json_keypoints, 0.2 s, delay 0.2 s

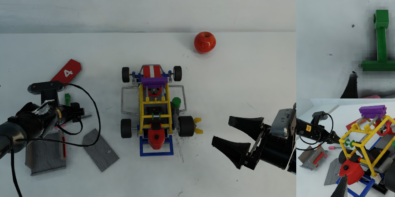R 318 -154 192, 54 80 -26, 69 -60 -42, 91. L 451 273 40, 53 7 -85, 14 -99 1, 66. Camera 97 23 684, 53 0 -85, -1 -100 0
{"right": {"points": [253.7, -249.9, 222.9, 280.1, -120.6, 214.7, 356.4, -186.8, 168.5]}, "left": {"points": [387.6, 264.9, 141.3, 457.2, 230.9, 40.1, 445.1, 315.8, 39.7]}}

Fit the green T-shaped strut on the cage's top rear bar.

{"right": {"points": [253.8, -249.9, 223.0, 280.3, -120.6, 215.1, 356.7, -187.0, 168.7]}, "left": {"points": [399.0, 266.0, 125.1, 470.5, 232.6, 25.0, 457.8, 317.3, 24.3]}}
